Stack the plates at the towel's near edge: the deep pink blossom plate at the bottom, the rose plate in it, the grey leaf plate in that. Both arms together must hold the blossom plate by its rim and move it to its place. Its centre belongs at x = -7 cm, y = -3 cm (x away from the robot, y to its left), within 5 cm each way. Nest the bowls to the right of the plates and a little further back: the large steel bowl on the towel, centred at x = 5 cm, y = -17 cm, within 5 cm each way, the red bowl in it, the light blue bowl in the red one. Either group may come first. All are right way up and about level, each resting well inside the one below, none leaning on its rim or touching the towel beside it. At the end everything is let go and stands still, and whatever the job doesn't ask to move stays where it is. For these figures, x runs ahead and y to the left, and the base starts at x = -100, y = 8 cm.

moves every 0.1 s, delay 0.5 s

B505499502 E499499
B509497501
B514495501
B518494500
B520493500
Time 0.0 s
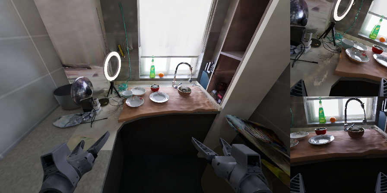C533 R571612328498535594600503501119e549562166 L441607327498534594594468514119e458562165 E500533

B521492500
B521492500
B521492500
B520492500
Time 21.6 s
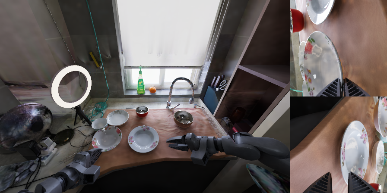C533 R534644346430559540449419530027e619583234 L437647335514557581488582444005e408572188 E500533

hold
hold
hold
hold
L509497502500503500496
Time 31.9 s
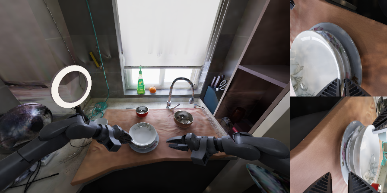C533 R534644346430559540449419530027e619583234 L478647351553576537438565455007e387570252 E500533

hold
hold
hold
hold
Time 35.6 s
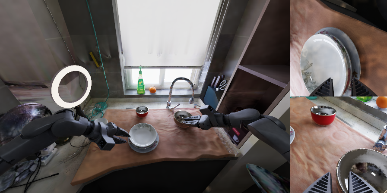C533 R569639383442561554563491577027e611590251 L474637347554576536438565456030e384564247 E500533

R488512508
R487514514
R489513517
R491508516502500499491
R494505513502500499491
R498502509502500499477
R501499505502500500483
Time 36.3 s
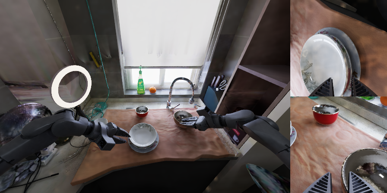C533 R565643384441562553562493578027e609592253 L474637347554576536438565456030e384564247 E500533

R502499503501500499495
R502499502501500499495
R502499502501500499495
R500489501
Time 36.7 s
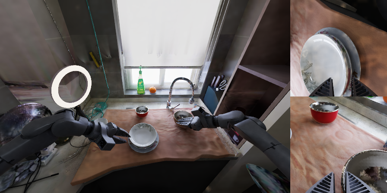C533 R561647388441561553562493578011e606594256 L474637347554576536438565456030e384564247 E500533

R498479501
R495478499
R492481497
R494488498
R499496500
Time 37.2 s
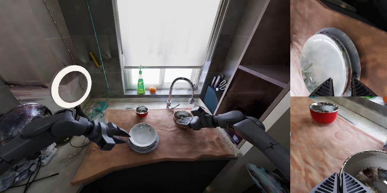C533 R560646389441561553562492578006e606594257 L474637347554576536438565456030e384564247 E500533

hold
hold
R490498497500498501495
R480497494500496501495
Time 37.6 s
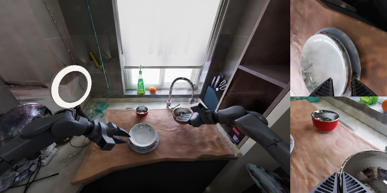C533 R558639389442561554562491578006e607593257 L474637347554576536438565456030e384564247 E500533

R460499487500491501495
R446501483499487501495
R445503485500486500495
R449502489501487500495
R464509493501491500495
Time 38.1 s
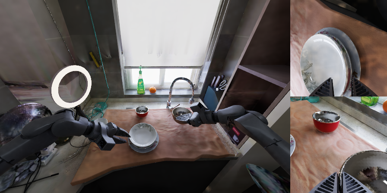C533 R556638388441561553561491579006e606593258 L474637347554576536438565456030e384564247 E500533

R478514497501495500495
R490515500
R496512501
R500505502
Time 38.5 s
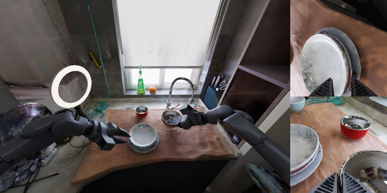C533 R536641381432562541547493588006e604594260 L474637347554576536438565456030e384564247 E500533

hold
R500501501501499500517
R500501501501499500517
R500500500501500500515
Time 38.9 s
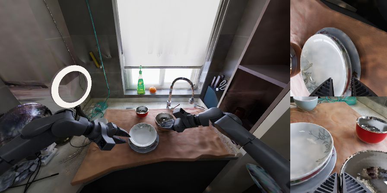C533 R528646379430561536541494591006e601595262 L474637347554576536438565456030e384564247 E500533

hold
hold
hold
hold
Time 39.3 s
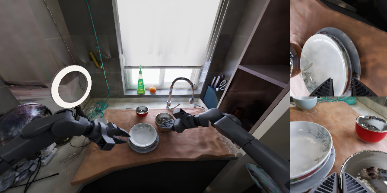C533 R528647380430561536541493591013e600596262 L474637347554576536438565456030e384564247 E500533

hold
hold
hold
hold
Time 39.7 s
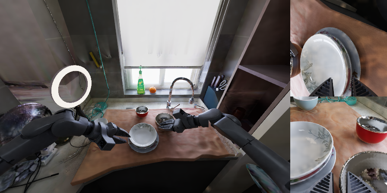C533 R527647379429561537541492591021e600596262 L474637347554576536438565456030e384564247 E500533

R502491499
R505481497
R502476502498502501500
R497476508497505502500
R488475528496511504505
R481476543494516505505
R473486551493518506506
R471495555494519507500
R470504557494519507505
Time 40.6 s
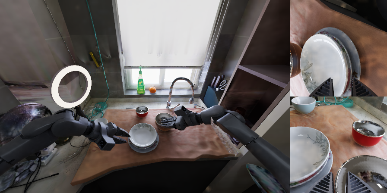C533 R529640381430561538543493590021e600595263 L474637347554576536438565456030e384564247 E500533

R470509557493519507500
R471509549494517506500
R474508541495514505500
R481506528497510504500
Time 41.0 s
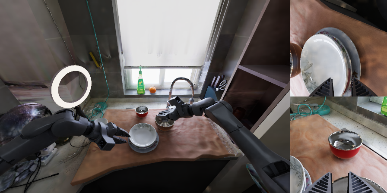C533 R524635398437560549563502578027e589596274 L474637347554576536438565456030e384564247 E500533

R485503519498506503500
R492500510499503502500
R497497505
R499497502
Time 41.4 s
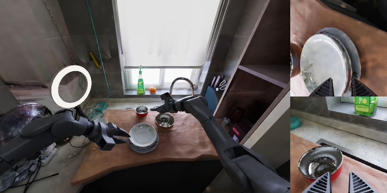C533 R515640419447560560581513558029e567595286 L474637347554576536438565456030e384564247 E500533

R499497502
R499497502
R500497502
R500498501
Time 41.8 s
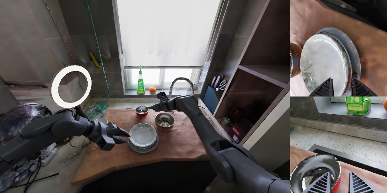C533 R511642425450560562584518551029e558591290 L474637347554576536438565456030e384564247 E500533

hold
hold
R495505505
R489511510
R486514513
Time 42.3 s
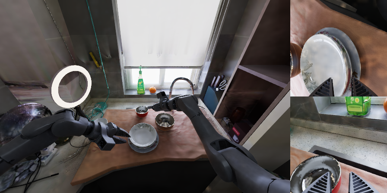C533 R511642426450560562584518551029e558591290 L474637347554576536438565456030e384564247 E500533

R486513514
R488510512500499500489
R490508510500499500489
R494504505501499500476
R496500501501500500483
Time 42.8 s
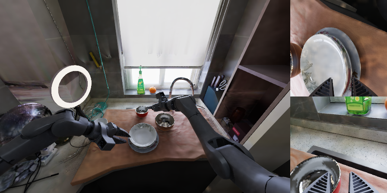C533 R509645429450560563585518550029e556589292 L474637347554576536438565456030e384564247 E500533

R498500499500500500494
R498502498499500500494
R499503498499500500494
R501491497
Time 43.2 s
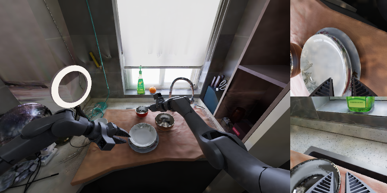C533 R505649433450560563584518551012e553585296 L474637347554576536438565456030e384564247 E500533

R504480496
R507479495
R508484493
R504493494
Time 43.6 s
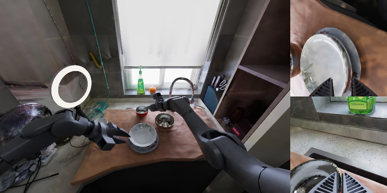C533 R504649434450559563584517551007e552585296 L474637347554576536438565456030e384564247 E500533

R500500496
R498502497
R498502497
R498502497
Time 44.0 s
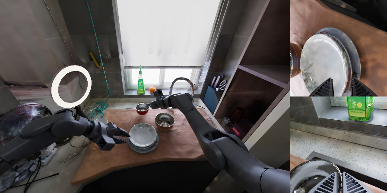C533 R506641433451560563585517551007e554586296 L474637347554576536438565456030e384564247 E500533

R498502497
R499501498
hold
hold
hold
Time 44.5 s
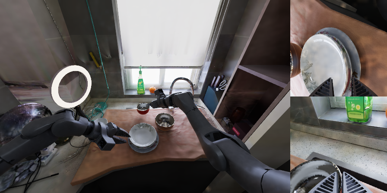C533 R507640432451560563585516550007e554586295 L474637347554576536438565456030e384564247 E500533

hold
R505493496500498500494
R511486493500497500494
R524479486500495499494
R532474479500494499494
R544475474500493499494
R548478470500492499494
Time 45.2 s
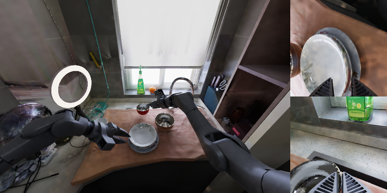C533 R507640431450560562584518551007e556587295 L474637347554576536438565456030e384564247 E500533

R553485469500492498494
R553488468500493499494
R550495471501494499494
R543501474501494498494
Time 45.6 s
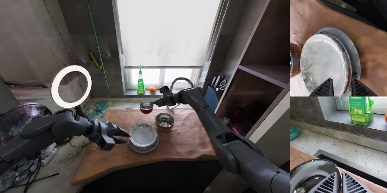C533 R515630424444560558580518558007e566588294 L474637347554576536438565456030e384564247 E500533

R530517481500495499494
R521527488500497499494
R510535494
R504537498
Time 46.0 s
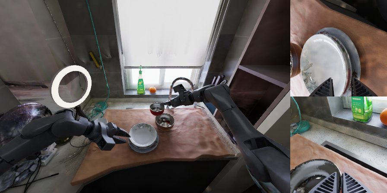C533 R534623411438560551572519566007e584589289 L474637347554576536438565456030e384564247 E500533

R501534500
R501529501
R501520501
R501514501
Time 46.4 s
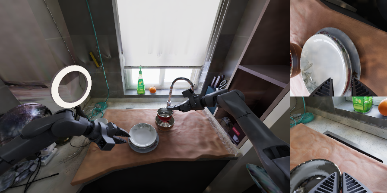C533 R545630404436560547569518571007e593590282 L474637347554576536438565456030e384564247 E500533

R501508501
R501504502
R499502500501500499514
R498501499501500499509
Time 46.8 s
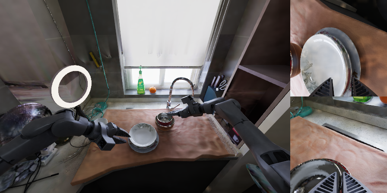C533 R545641404435560547568519571007e592592280 L474637347554576536438565456030e384564247 E500533

R499501499501500499508
hold
R501502501
R501501502
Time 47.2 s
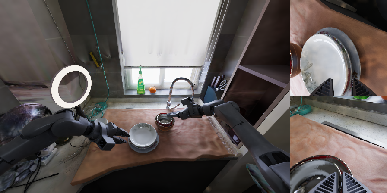C533 R545644404435560547568519571007e591593279 L474637347554576536438565456030e384564247 E500533

R501501502
R502501501
hold
R503491499 L493501503498496497500
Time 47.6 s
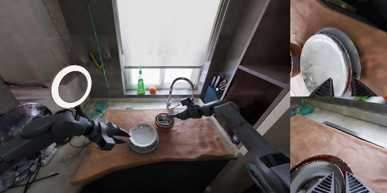C533 R544644403435560547568518571015e592593278 L474637347554576536438565456030e384564247 E500533

R505481497 L487501505496492495500
R509470487 L477503509494486491500
R510464476 L470504512492482488500
R511472467499499501508 L465506513490479486500
R511483463499499500508 L462505514489478485500
R513497454499499500510 L461503515489477485500
R515506447498499501507 L460503515489477485500
R513515447497499501506 L460502514489477484500
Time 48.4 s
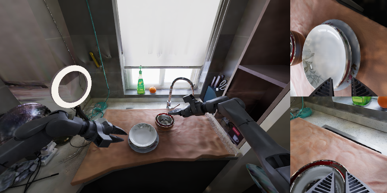C533 R548634401436560549569516571015e595592277 L468636350556573539450568445030e384565243 E500533

R511517451 L460501514489477484500
R506514463 L460504514489477485500
R502512474 L461507515489477485500
R499505486 L462509514489477485500
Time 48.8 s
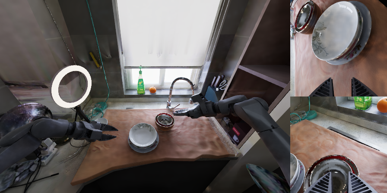C533 R554626387436559549569515571025e602593266 L453636356558567547484565426030e385568237 E500533

R496501494 L463509515490478485500e504506498
R496498498 L469509513492482488500e502504500
R496497499 L472509511493485491500
R496497499 L479507509495488493500
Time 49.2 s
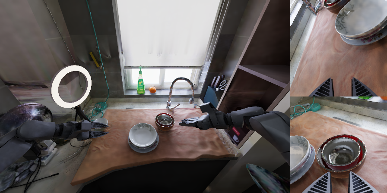C533 R560632372437561548569517570028e606595251 L438636362556562555522553418030e387571233 E500533

R496498498 L484505507497490494500
R497498499 L491502504498495496500
R498499499 L495501502
L498500501
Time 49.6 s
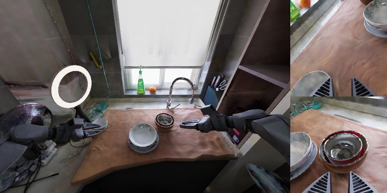C533 R560633370436561548569517570028e606595248 L426639367551560562552536422030e389574232 E500533

hold
hold
hold
hold
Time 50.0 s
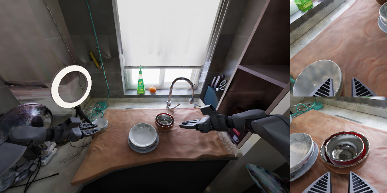C533 R559633370436560547569518571028e606595248 L421640370549559565562529427030e390576233 E500533

L505507505
L510513512
L509513517
L509512519
L507509516501499501489
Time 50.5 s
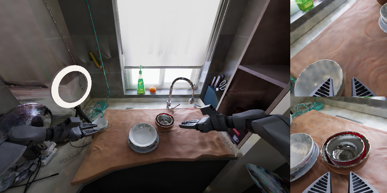C533 R559633370436560547568518571028e606595248 L421640370549559565562529427030e390576233 E500533

L505506514502499501489
L502503508501500501476
L500500504501500501483
L499499502501500501494
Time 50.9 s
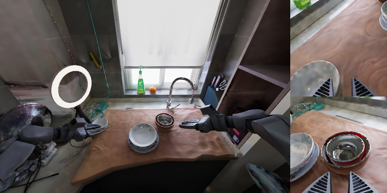C533 R559633369436560547568518571028e606595248 L425646374549559564562527426030e391578237 E500533

L499499501501500501494
L499499501501500500494
L502489501
L504478501
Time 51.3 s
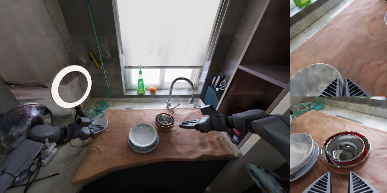C533 R559633369436560547568518571028e606595248 L428649377549559564562528427008e392580241 E500533

L507477500
L509481499
L506490499
L502497499
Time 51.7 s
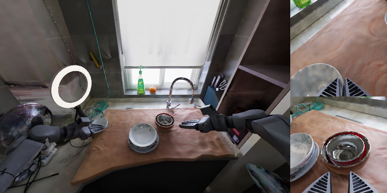C533 R559633369435560547568518571028e606595248 L428648378548559565562529427008e392580241 E500533

hold
hold
L510496499499501500494
L520493499499503500494
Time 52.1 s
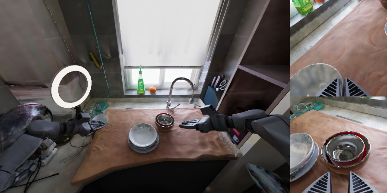C533 R559633369435560547568518571028e606595248 L430640378548559565562529427008e391578240 E500533

L539488500499506500494
L551483501500507499494
L560479502500508499494
L563480502500508499494
L563480504500508500494
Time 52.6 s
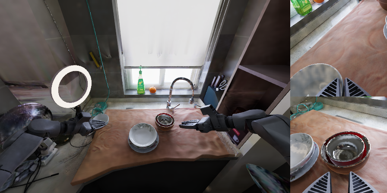C533 R559633369435560547568518571028e606595248 L433639378549559564562529427008e391578240 E500533

L562482505501508500494
L561483507501508500494
L562484507501508499494
L561484508501508499494
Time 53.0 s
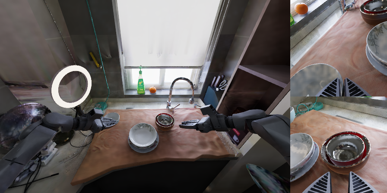C533 R559633369435560547568518571028e606595248 L454635377556560558554527420008e392579246 E500533

L562485507501508500494
L562485507501508500494
L562484508501508499494
L563485508500508499494
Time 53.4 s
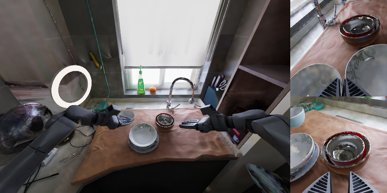C533 R559633369435560547568518571028e606595248 L480630377563560549544525414008e396581258 E500533

L563485508500508499494
L560487508501507499494
L557490508501507499494
L543506506500505499494
